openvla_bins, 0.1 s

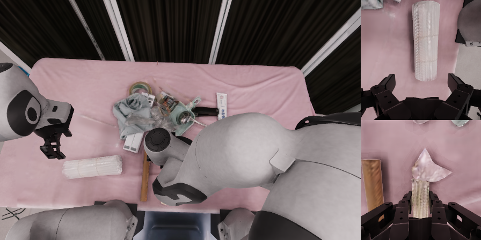R -64 174 820, -1 38 93, 100 0 2, 25. L -407 91 692, 2 63 78, 10 77 -63, 85. Camera 855, 1 -38 -93

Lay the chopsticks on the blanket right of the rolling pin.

128 128 128 128 128 128 1 128 128 128 128 128 128 254
